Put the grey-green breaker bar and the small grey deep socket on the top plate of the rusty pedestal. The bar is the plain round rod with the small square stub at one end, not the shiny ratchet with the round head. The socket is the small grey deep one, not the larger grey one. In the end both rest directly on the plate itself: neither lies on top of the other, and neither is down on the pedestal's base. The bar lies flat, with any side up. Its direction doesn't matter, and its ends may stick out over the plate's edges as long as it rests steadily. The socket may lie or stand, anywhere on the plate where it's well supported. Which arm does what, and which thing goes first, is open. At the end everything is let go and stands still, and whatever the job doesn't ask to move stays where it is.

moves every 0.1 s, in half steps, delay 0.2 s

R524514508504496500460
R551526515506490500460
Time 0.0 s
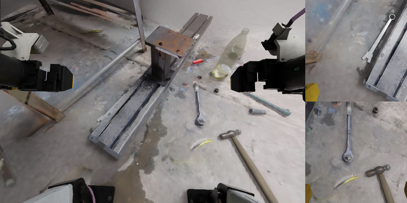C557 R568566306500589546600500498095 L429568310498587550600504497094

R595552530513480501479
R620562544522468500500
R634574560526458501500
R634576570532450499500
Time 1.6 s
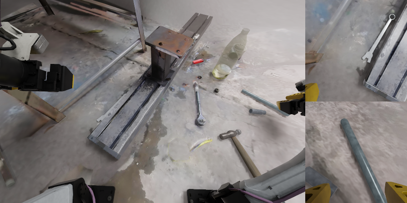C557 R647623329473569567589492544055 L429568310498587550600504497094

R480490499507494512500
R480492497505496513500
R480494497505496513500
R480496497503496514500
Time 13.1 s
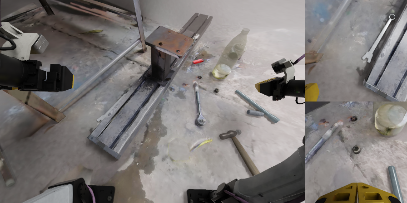C557 R608603336457565563586508551000 L429568310498587550600504498094

R512522498466536500500
R514524497463542499500
R515530494461546500500
R517534494459552499500
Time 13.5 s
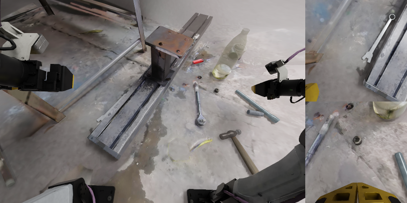C557 R607607336462574556591518538000 L429568310498587550600504498094

R521532492457556495500
R524534491457562493500
R525536488458566491500
R528538485457570489500
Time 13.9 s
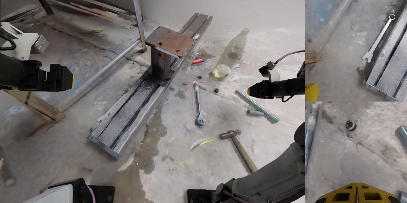C557 R606614335471584545596527512000 L429568310498587550600504498094

R533536485459572484500
R535530486463576478500
R537524484467578474500
R538520483471580470500
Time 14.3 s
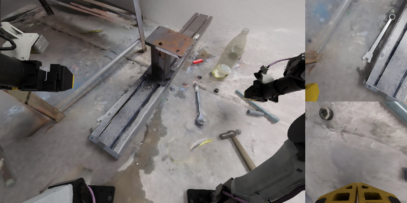C557 R606621332484594530594523477000 L429568310498587550600504498094

R543514483476582466500
R543510483479582463500
R544506487486580458500
R544500487491580454500
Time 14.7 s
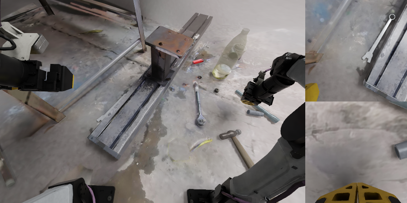C557 R607625329501599515582508443000 L429568310498587550600504498094

R544494487494578451500
R548486492501576446500
R549480494504572445500
R547476493510570443500
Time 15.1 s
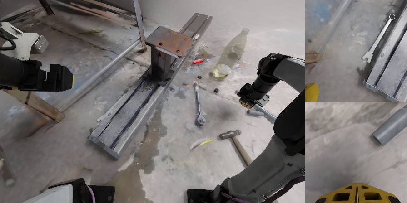C557 R609628326520598501558489419000 L429568310498587550600504498094

R545472495514566443500
R544470496516562442500
R543466501520556441500
R539464502521552443500
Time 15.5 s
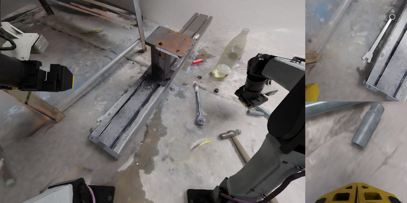C557 R611627324538592492528480406000 L429568310498587550600504498094

R537462503523546444500
R536460503525542448500
R534458504524538450500
R532458505522532453500
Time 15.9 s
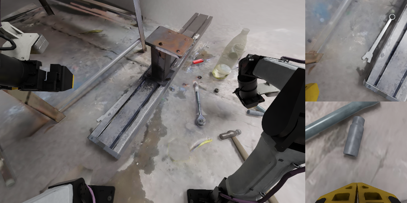C557 R612625323554583487503482402000 L429568310498587550600504498094

R530460506521528455500
R527462504519522460500
R526464505517518466500
R525470503513512472500
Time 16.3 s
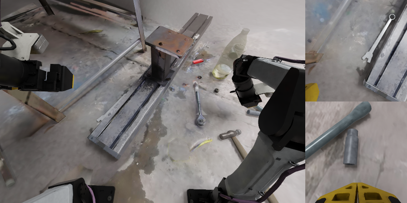C557 R612623323564576484487490401000 L429568310498587550600504498094

R524472506510508477500
R522474507509506479500
R522474507508504482500
R520474507506504483500
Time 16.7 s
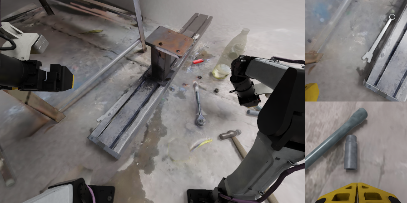C557 R613622323567572483482494402000 L429568310498587550600504498094

R520476507506502483500
R520476507506502483500
R520474507506502483500
R519474505506502483500
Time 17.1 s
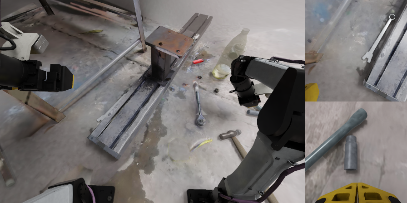C557 R613622323567572483481494402000 L429568310498587550600504498094

R519474505506502483500
R519474505506502483500
R520474507506502483500
R520474507506502483500
R517476506505502485500
R515478505506502487500
R515478505506502487500
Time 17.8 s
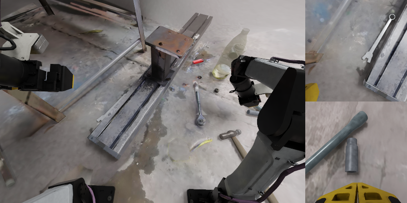C557 R614621323569571483481495402000 L429568310498587550600504498094

R515478505506502487500
R515478505504502488500
R512478504505502490500
R512480504505502490500
R512480504505502490500
R512480504505502490500
R512478504505502490500
R512478504505502490500
R512480504505500490500
R512480504505500490500
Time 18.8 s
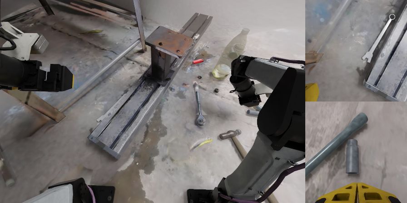C557 R614621323569570483481496402000 L429568310498587550600504498094

R510482505503500490500
R510482505503500492500
R510482503503500492500
R525506503503502492540
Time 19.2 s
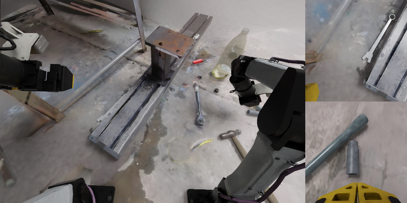C557 R614621323570569483480496402000 L429568310498587550600504498094

R541532501503504492540
R551548499502504493535
R557562497500504494511
R559558497502504493506
R552548501503502492500
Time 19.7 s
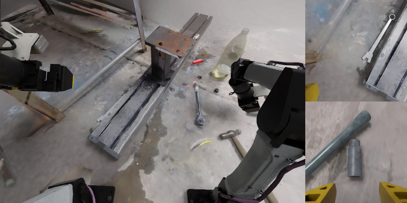C557 R617627323570569483479497402046 L429568310498587550600504498094

R546536504503500492500
R541526506503500492500
R536520503503500492500
R530516501504500494500
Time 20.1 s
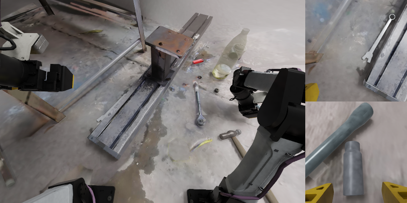C557 R622636322570569482478497403049 L429568310498587550600504498094

R528512500502500495500
R525510499
R525510499
R523512498
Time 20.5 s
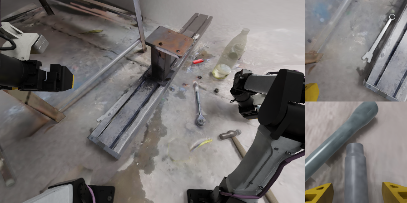C557 R624639322571569483478498403049 L429568310498587550600504498094

R522512496
R522512496
R520506497
R518502497
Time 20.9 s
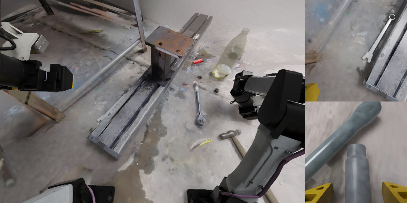C557 R626641322571569483478498402049 L429568310498587550600504498094

R516500498
R516498498
R516498496
R516498496
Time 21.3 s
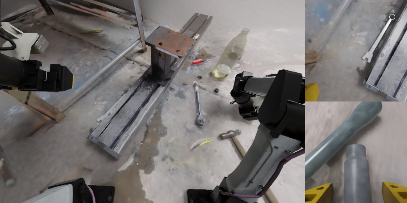C557 R626642322571569483478498402049 L429568310498587550600504498094

R516500496
R516498496
R516500496
R516498496
R514498497
R516498496
R516498496
R514498497
R516498496
R516498496
R516498496
R514498497
R516498496
R514500497
R510498498
R510498498
R510498498
